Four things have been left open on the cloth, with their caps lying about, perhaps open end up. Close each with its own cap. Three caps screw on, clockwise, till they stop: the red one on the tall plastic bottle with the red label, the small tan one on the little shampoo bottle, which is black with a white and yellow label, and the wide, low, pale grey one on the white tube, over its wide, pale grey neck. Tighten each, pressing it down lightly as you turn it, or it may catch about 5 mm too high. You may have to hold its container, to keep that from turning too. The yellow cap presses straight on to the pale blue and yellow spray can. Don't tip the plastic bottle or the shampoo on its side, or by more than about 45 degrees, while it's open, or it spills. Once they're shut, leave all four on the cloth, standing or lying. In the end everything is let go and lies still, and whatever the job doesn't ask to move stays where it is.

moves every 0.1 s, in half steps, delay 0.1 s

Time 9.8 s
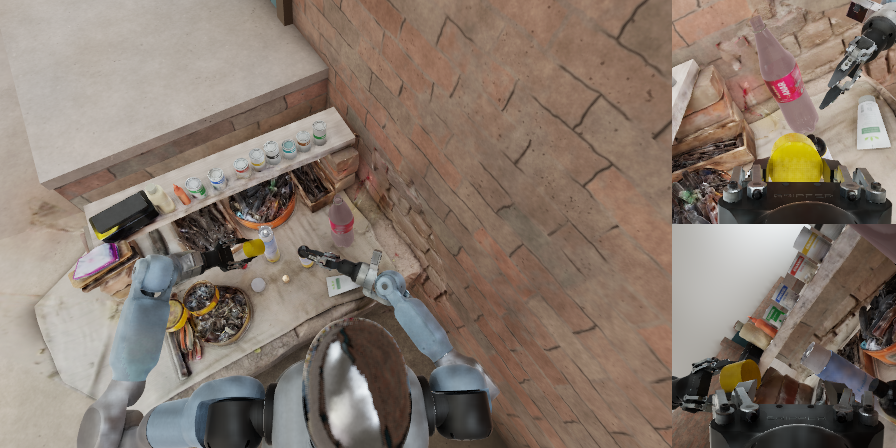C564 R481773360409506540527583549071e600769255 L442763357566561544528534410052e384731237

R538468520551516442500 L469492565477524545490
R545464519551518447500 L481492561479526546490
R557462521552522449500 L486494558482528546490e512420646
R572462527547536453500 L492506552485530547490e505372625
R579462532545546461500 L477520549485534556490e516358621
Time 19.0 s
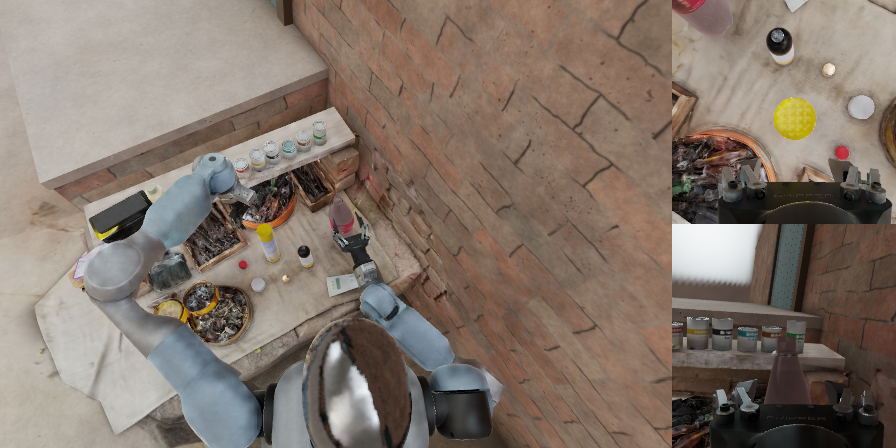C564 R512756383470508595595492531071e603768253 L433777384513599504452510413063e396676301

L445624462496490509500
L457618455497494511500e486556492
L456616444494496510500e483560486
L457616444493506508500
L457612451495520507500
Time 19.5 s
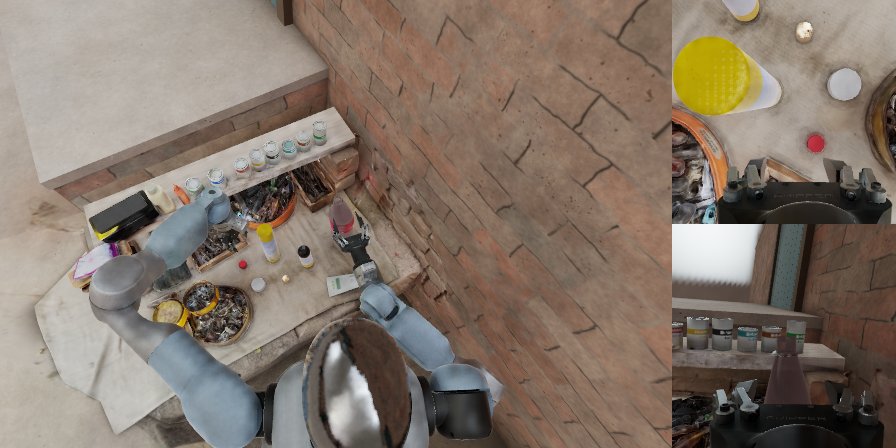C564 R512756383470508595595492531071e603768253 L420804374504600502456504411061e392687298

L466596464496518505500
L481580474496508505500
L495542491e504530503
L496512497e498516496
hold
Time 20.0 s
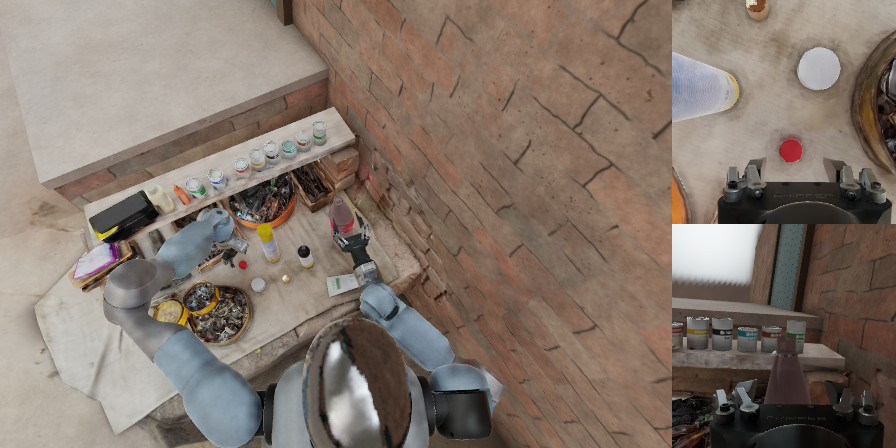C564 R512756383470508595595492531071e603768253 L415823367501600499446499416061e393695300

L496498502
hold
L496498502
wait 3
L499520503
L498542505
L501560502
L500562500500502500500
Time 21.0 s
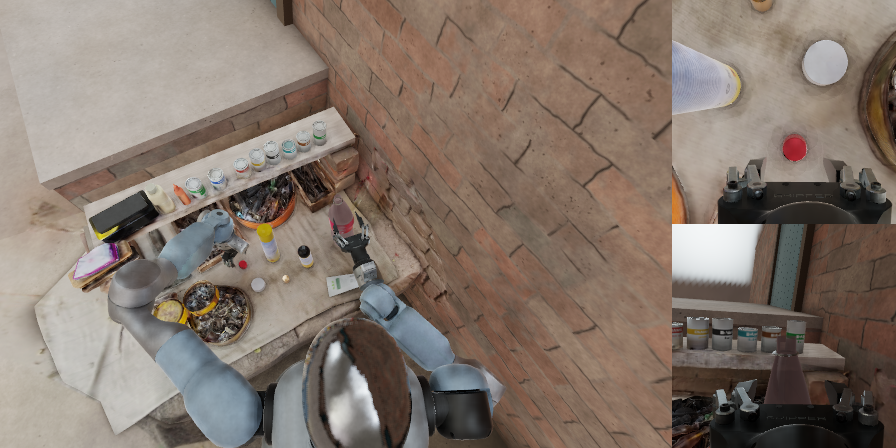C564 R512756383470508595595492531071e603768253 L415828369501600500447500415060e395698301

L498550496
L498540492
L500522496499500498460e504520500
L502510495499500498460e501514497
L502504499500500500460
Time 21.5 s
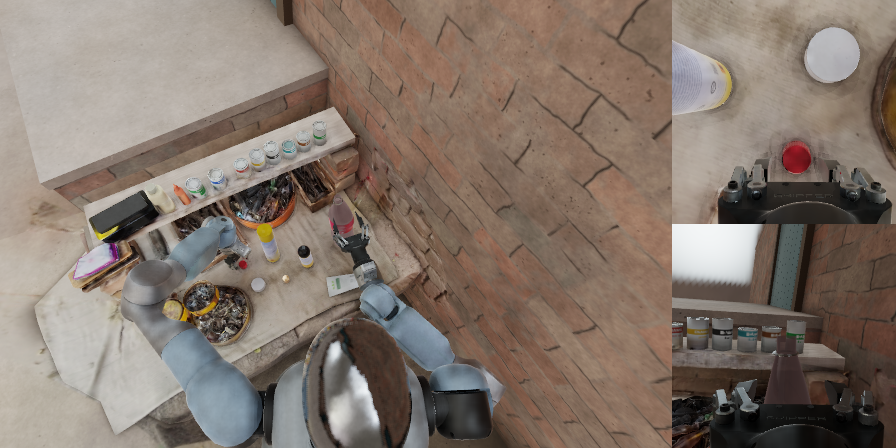C564 R512756383470508595595492531071e603768253 L415837369501600500447501415040e397704303

L501502497498500501469
L503504496498500501471
L504504498500500500471
L504502498500500500471
hold
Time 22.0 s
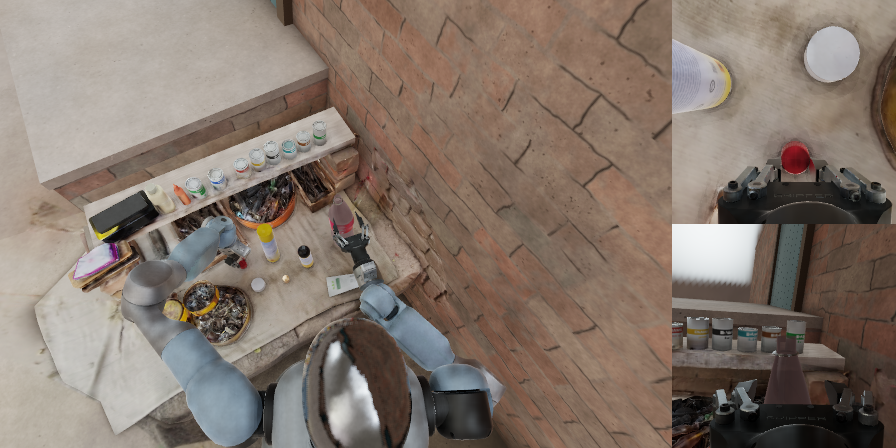C564 R512756383470508595595492531071e603768253 L414837369501600500447501415029e397704302

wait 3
L502470499
L502440499
L504400520505498497490
L512376534509498495490
L520366544511496496490
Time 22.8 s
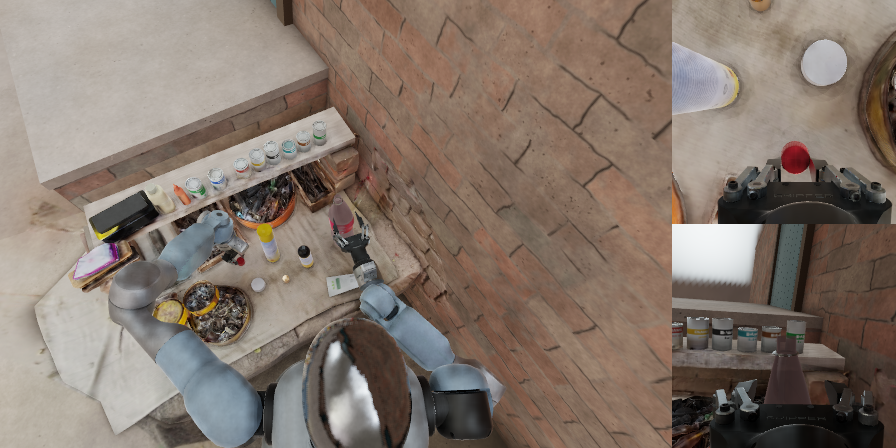C564 R512756383470508595595492531071e603768253 L415820370502600501448502415029e393697298

L523368547514494497490e473470467
L528370542514494497490e475478468
L533372539513494495490
L542370539512494498490
L544370538511492499490
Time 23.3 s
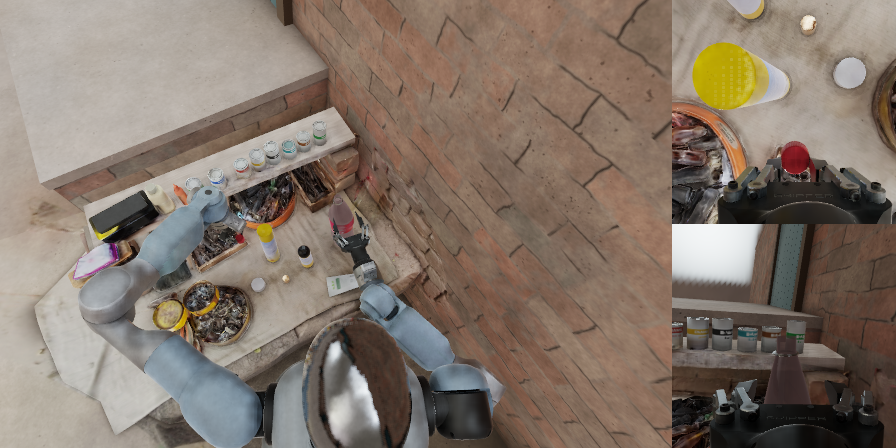C564 R512756383470508595595492531071e603768253 L422789380503599512453512412029e388688293

L560378531508492498490
L571384529507490496490e513476516
L594400521502490492490e522482527
L605414517500490488490
L615430514498490488490
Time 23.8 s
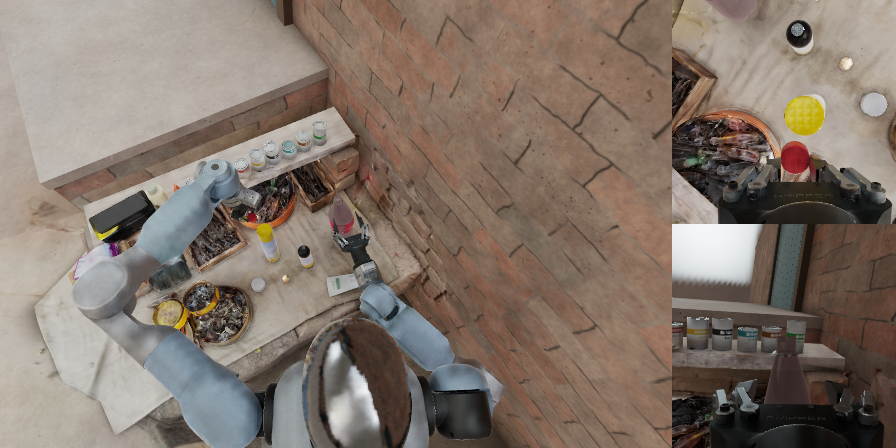C564 R512756383470508595595492531071e603768253 L439764385506599515463516409029e392681297

L618440515495486487490
L620448518491482491490
L619450521490478494490
L621450525491474496490e592454563
L617452527491472500490e604448559
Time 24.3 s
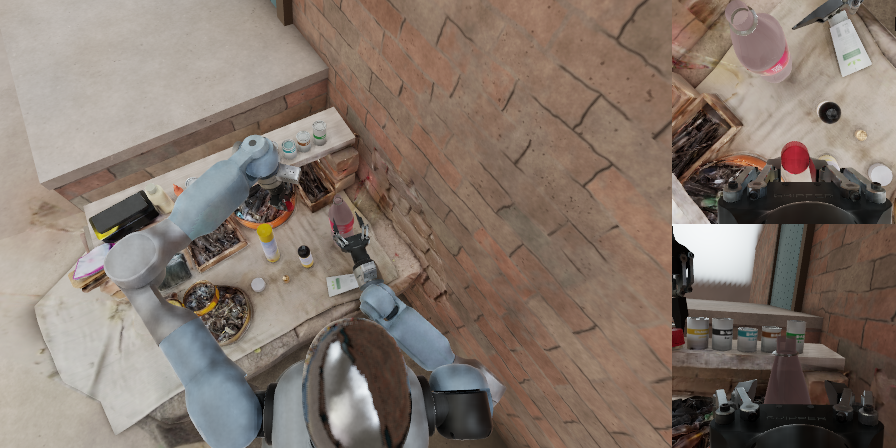C564 R512756383470508595595492531071e603768253 L475750387514599507482510402029e411674312

L611452528492472507490
L615452521491470505490
L589470517495476503490
L564486513499484503490e598402499
L510494518502490508490e555434492
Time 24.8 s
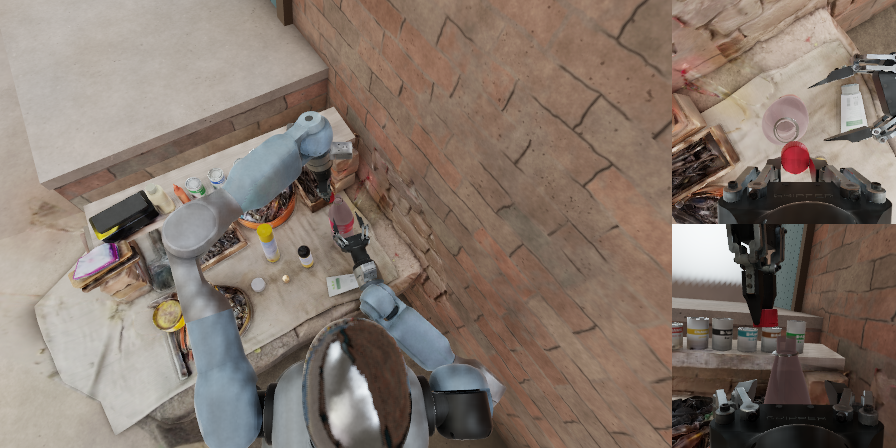C564 R512756383470508595595492531071e603768253 L503742390511599502503502400029e434663322

L488492516503496505490
L489496509
L496498502
L496498502
L496498502
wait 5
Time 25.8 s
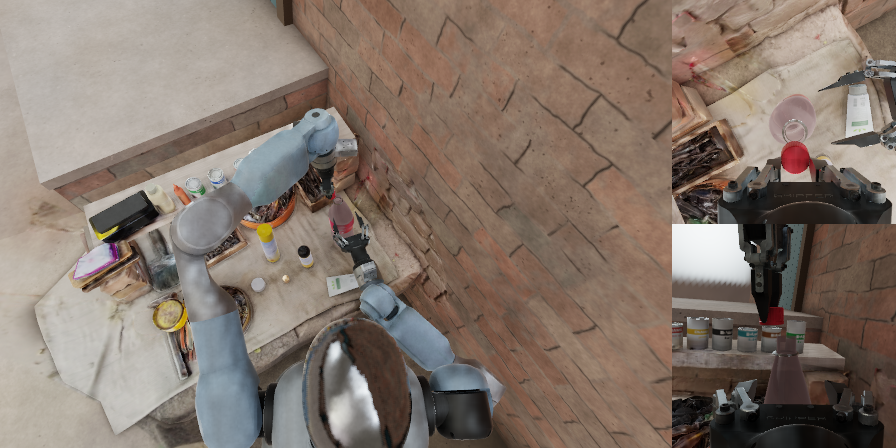C564 R512756383470508595595492531071e603768254 L502742392509600504505503400029e440656321

R490502519501500497500
R481502540
R476500552501500497500
R479502553
R483504544
R487504535
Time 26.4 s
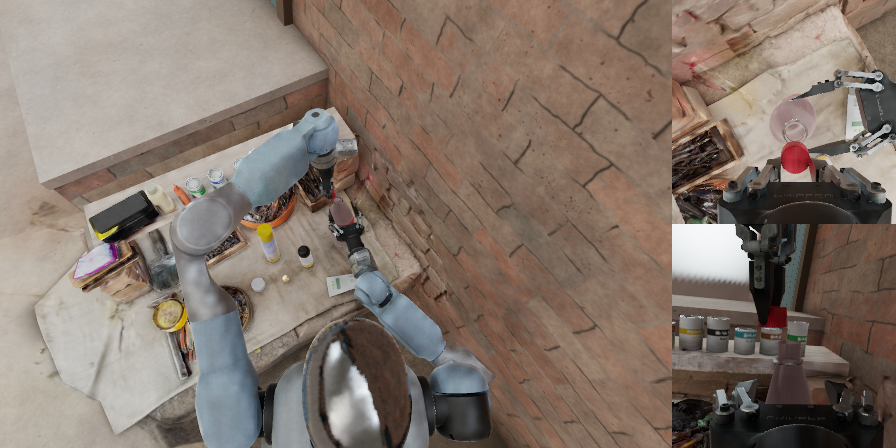C564 R508757395470509595595490530071e597769262 L502742392509600504505503400029e440656321

R492502518500500500460
R496500505500500500460
R497500499500500500460
R497498499500500500460
R497498499500500500461
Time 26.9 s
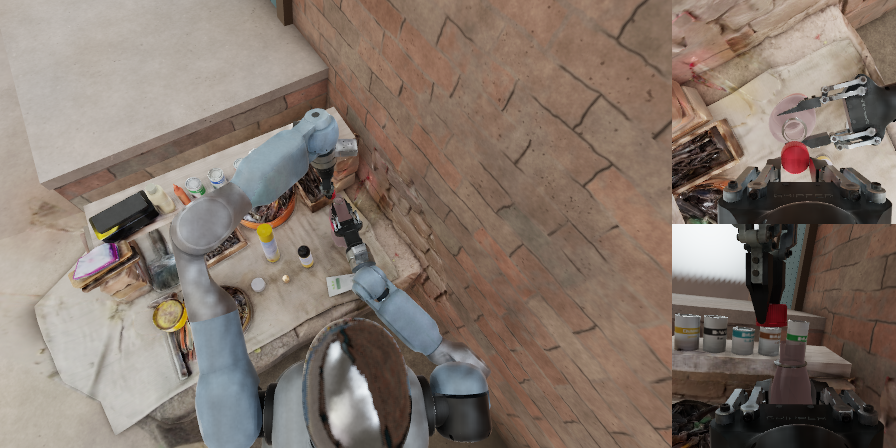C564 R507758397470509595595490530039e596770265 L502742392509600504505503400029e440656321

R497498499500500500462
R497498499500500500462
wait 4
L513502499
L528504501
L530510501
L523514501e525488500
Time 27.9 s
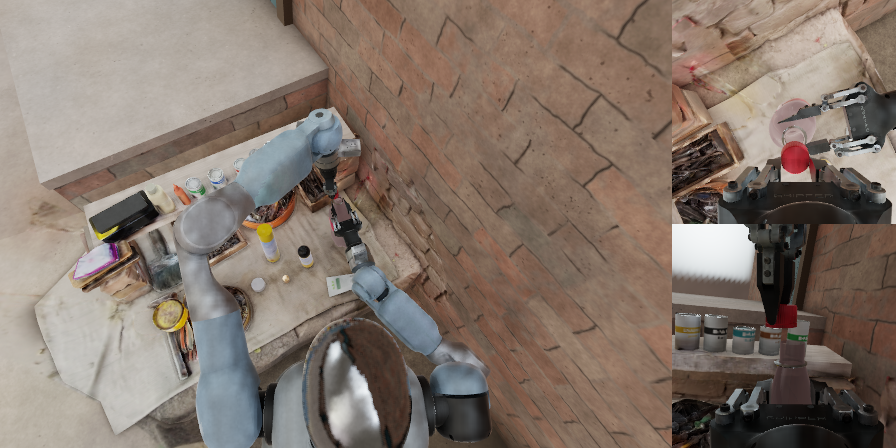C564 R507758397471509595595490530038e595770265 L505742392509600504504504400029e442656322

L510516501e519484497
L500514504
L497514504
L503516501
L504520498e508492498
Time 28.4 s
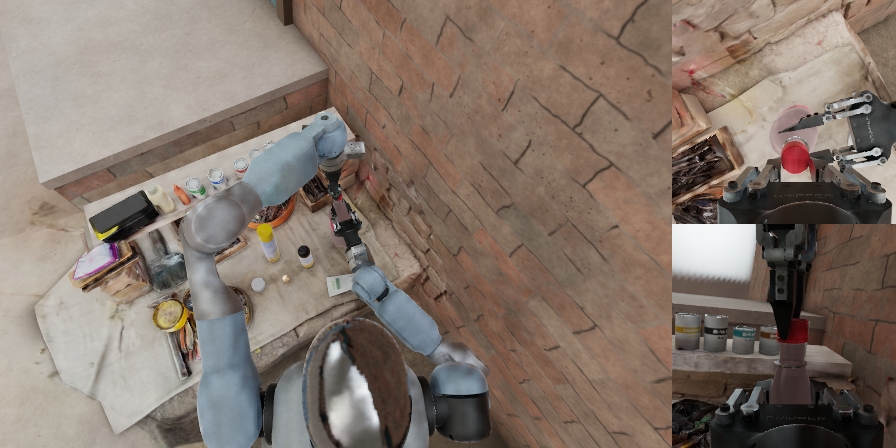C564 R507758397471509595595490530038e595770265 L507745392509600504505504400029e445655322

L503520501e512490498
L498510501
L500502500
hold
hold
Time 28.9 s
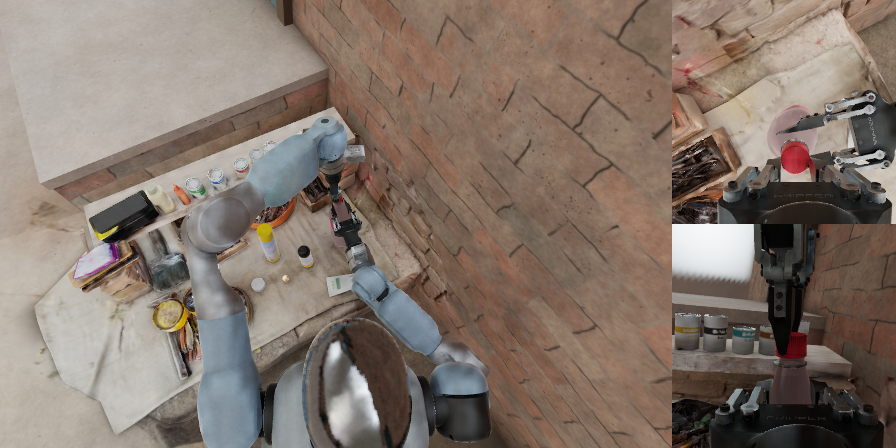C564 R507758397471509595595490530038e595770265 L507748392509600504505503400029e447654322

L503502501
L503508501
L503508501504534500490
L501508502505570502490
L500508500506580503490
L500508500506580503490
L500506500506580503490
L499506498505580504490e490524508
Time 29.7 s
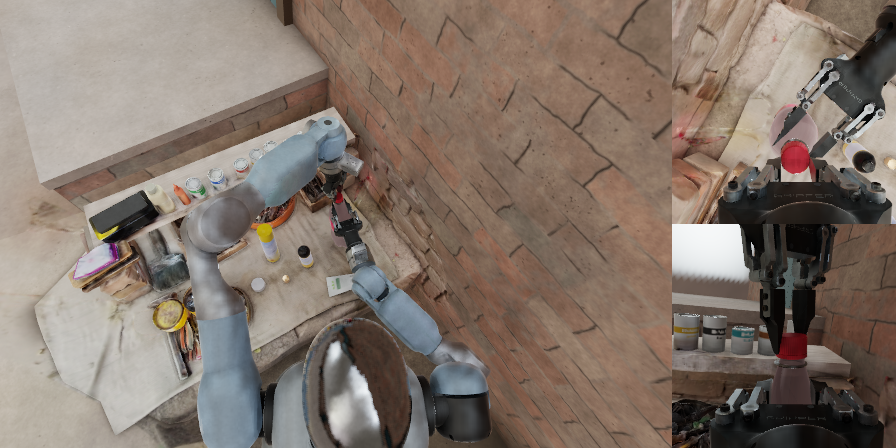C564 R507758397471509595595490530038e595770265 L507748393510599504444509418029e447654322

L501508497505580504490e487528509
L504508500505578502490
L504508498505580502490
L504508498505580502490
L502506499503544501490e488526507
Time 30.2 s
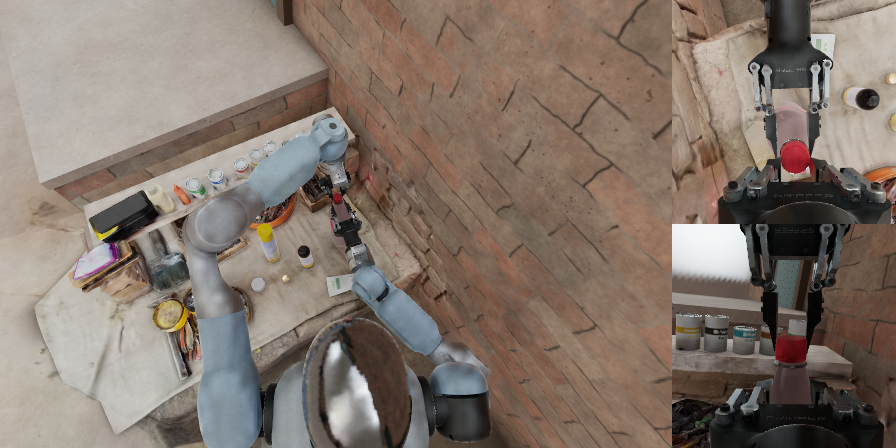C564 R506758397470509595595490531038e595770265 L507749395508600503402509481029e445658323

L502506499500508500490e489522506
L504510498
L502508499
L500500500
hold
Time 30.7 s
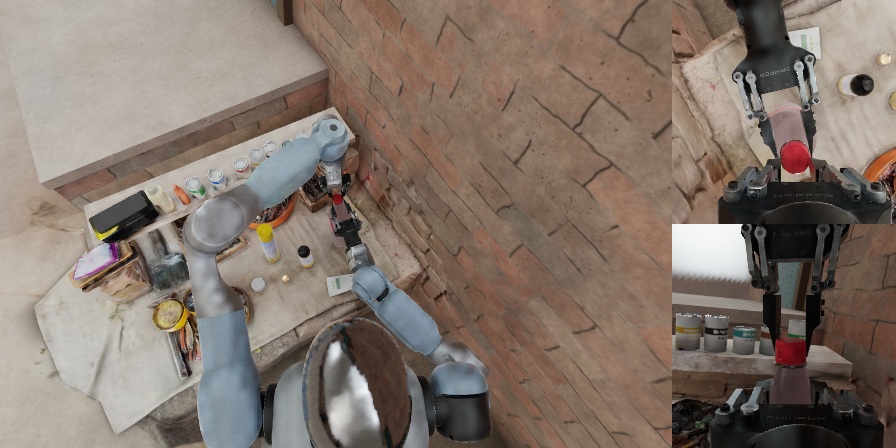C564 R507758397470509595595490530038e595770265 L507749395508600503401508492029e444660324

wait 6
L500498496500500500520
L501496493500500500520
L499496494497464499517
L499494498496426497506
L494496501495416498500e494504501
L496498500494416497500e494508501
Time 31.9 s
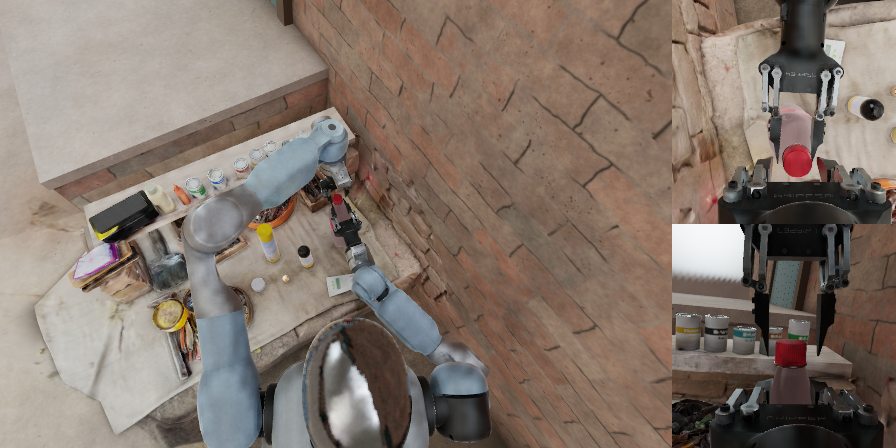C564 R506758397470509595595490530038e595770265 L507749393508600504414509451047e444659324

L502500499493416495500
L498500501494416497500
L498498501494416497500
L498498501494416497500
L498500501495430498500
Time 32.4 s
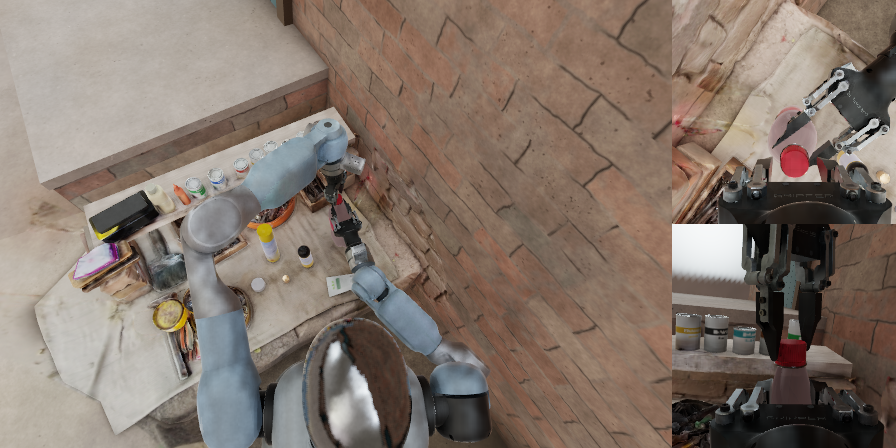C564 R506758397470509595595490530038e595770265 L507749392510599504469507405047e443660324

L498498501497442499500
L499500503497464499500
L495498503498484501500
L494496506501486502500e531452485
L490494508502486504500e532450484
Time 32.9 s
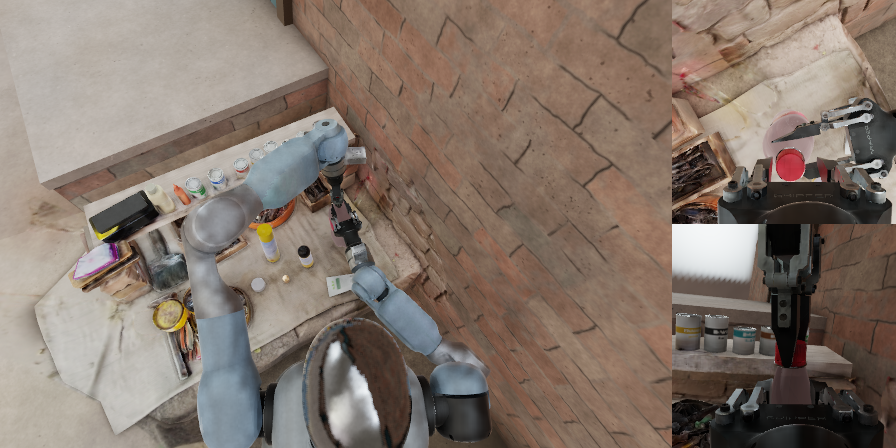C564 R507758397470509595595490530038e595770265 L509750391511599503507502400047e445657323

L489496509503494505500
L492498507
L494496506503500501460
L496496505503500501460
L496496502501500502463
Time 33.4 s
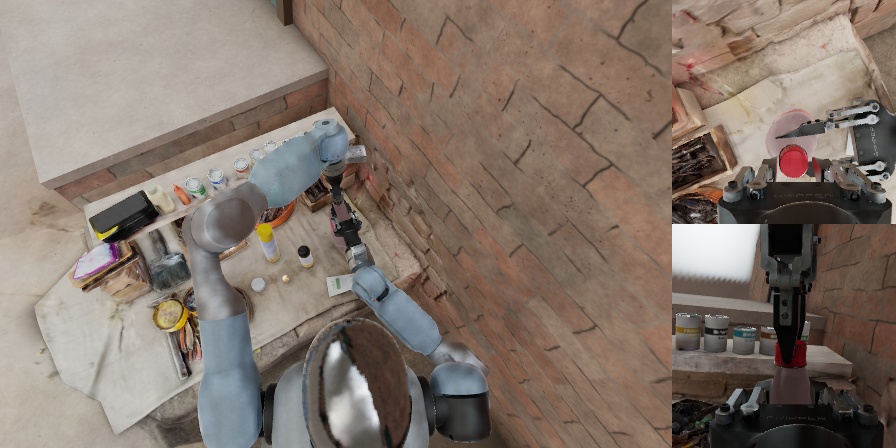C564 R506758397470509595595490530038e595770265 L508749392509599504512503401033e449652321

L498498501500500500471
L498500501500500500471
L500500500500500500471
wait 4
L500500500503532501490
L500502500506562503490
L498506501506570503490
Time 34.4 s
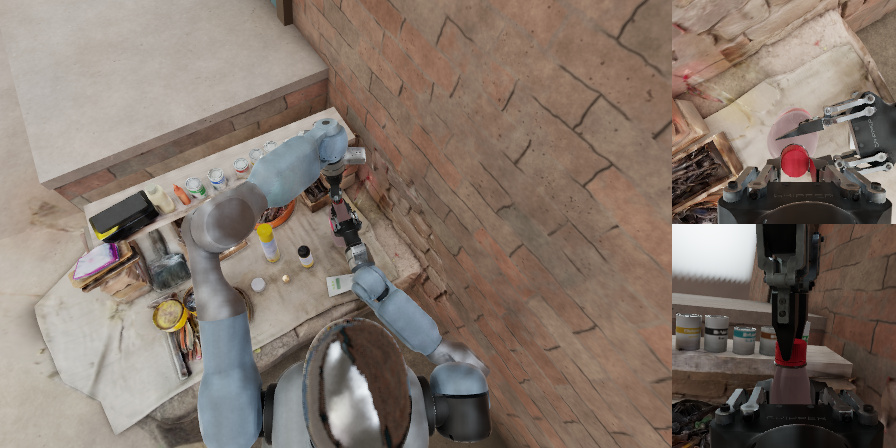C564 R506758397470509595595490530038e595770265 L508749392510599504489505401029e448652321

L500508500506572503490
L498508501505570504490e484524509
L498508501505572504490e481528511
L502508499505570502490
L500506500506570503490
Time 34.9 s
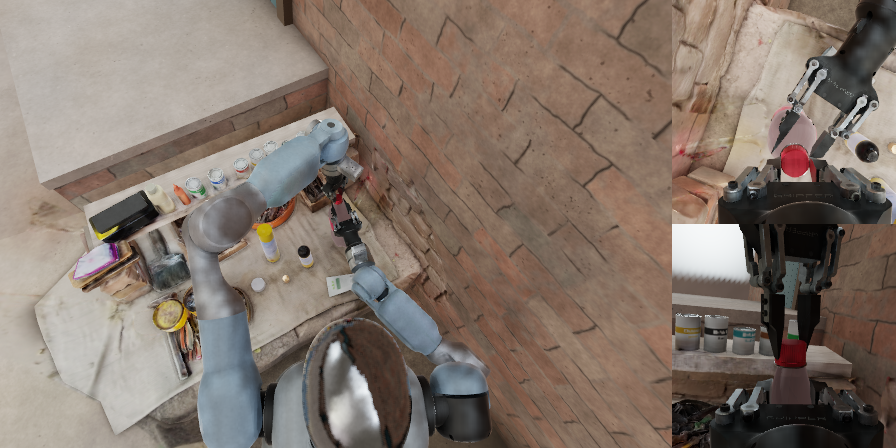C564 R507758397470509595595490530038e595770265 L507749393509600504428509431029e447654322

L500500500500500500490
L500500500500500500490
L500500500503520501490
L500502500500508500490
hold
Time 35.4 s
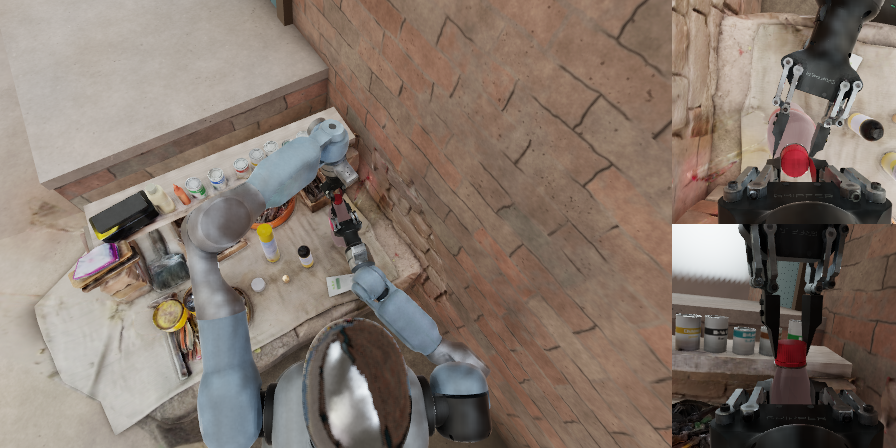C564 R507757397470509595595490530038e595770265 L507749393508600504419509442029e447654322

hold
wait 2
L500502500501516502490
L500504500503532501490
L500500500500500500490
L500500500500500500490
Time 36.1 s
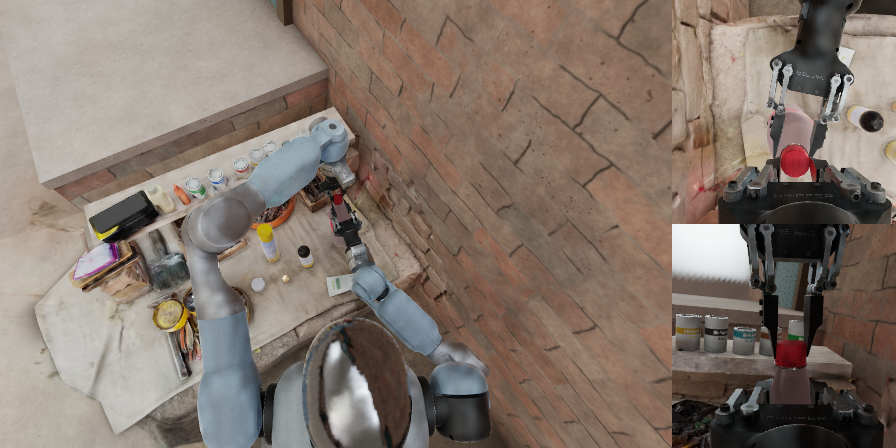C564 R506757397470509595595490530038e595770265 L507749393509600503415509448030e447654322

L500500500500510500490
hold
hold
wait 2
R500502500500500500524 L500500500500500500524
R500502500500500500524 L500500500500500500524
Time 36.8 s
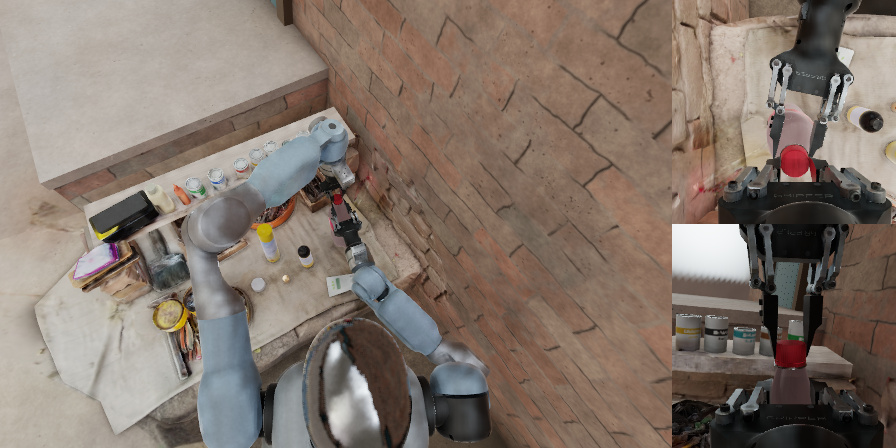C564 R506757397470509595595490530039e595770265 L507749393509600503413509451031e447655322

R500500500500500500521 L500500500500500500521
R500500500500500500507 L502500499500500500507
hold
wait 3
R507498476 L496468497
R515496453 L493438495502498499500
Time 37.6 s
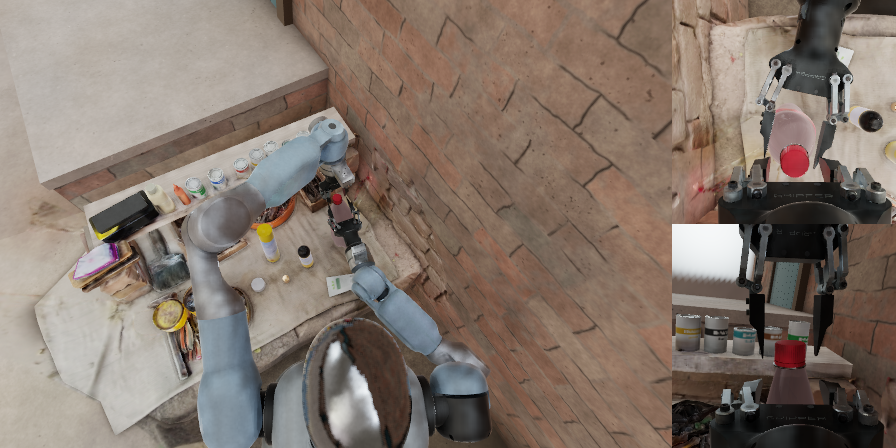C564 R507757396470509595595490530060e597769264 L506749393508600502413508451052e444654321

R511498428516486487500 L452446476498476483500
R503498414528472473500 L409478452491454471500
R484530408526462468520 L391542439481448465500e327538447
R466544409521456468520e583444481 L412582432476452461500e342574450
R469576431492472486514e536478474 L424610425476450472500
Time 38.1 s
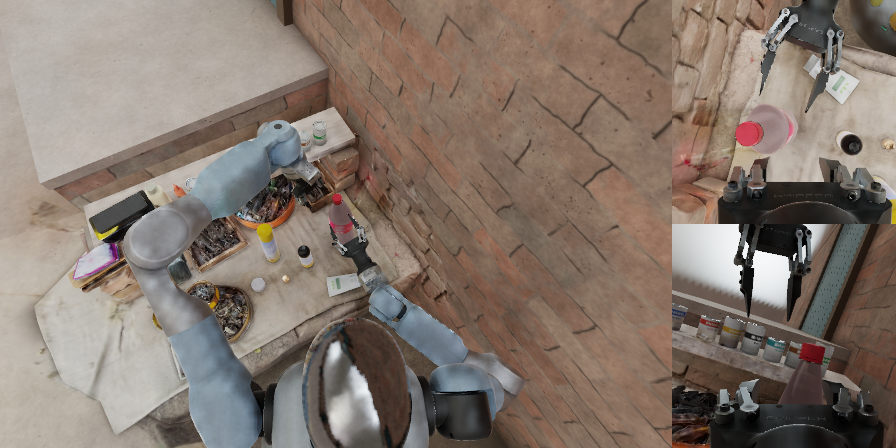C564 R506758377451498587582466545071e614761256 L489745384529596501436520426052e420654312

R475598450463492504500 L425612430478444489500
R477602462449494519500 L433610428485450510500
R486604471445494528500 L426612429490454528500e459532475
R487604484461492521500e476518477 L437616432493462538500e483534498
R471606484479488512500e467522486 L447620438496468539500
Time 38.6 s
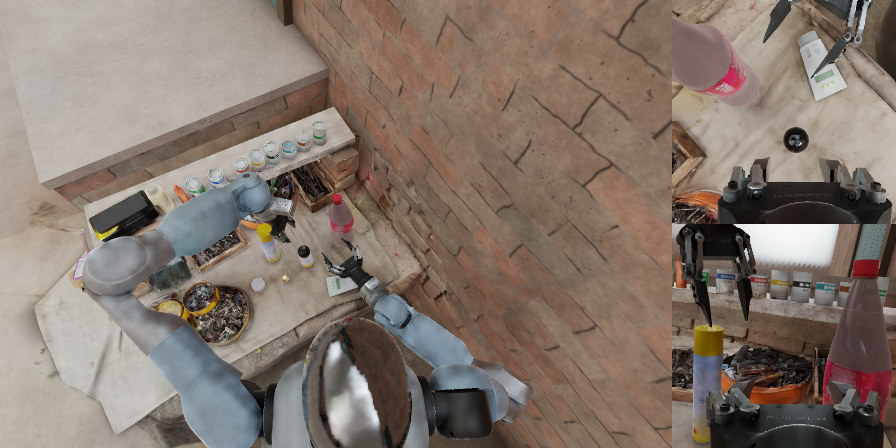C564 R500784365438521576577496564079e615761251 L467776368519598506483509402052e401668303

R463610486486492499500 L462630443495476528500
R456608483490496490500 L473638446492480518500
R447600483493496483500 L476642447490480510500
R452602488495498478500 L481640449489482506500
R460574506497498486500e448526513 L482616464493486504500
